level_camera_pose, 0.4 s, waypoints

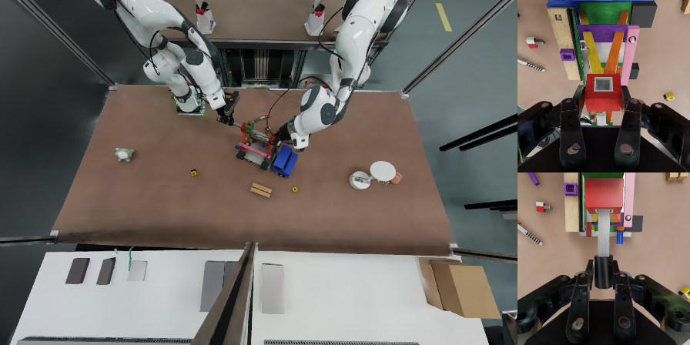R -155 772 552, 22 97 -9, -42 1 -91, 24. L 80 763 437, -44 87 21, -44 0 -90, 41. Camera 1053, 0 95 31, 100 0 0
R461693388522597491458501409024 L520691359456587521456500410041

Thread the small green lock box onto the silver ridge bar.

R467693385523597493457504410000 L520691359456587521456500410001
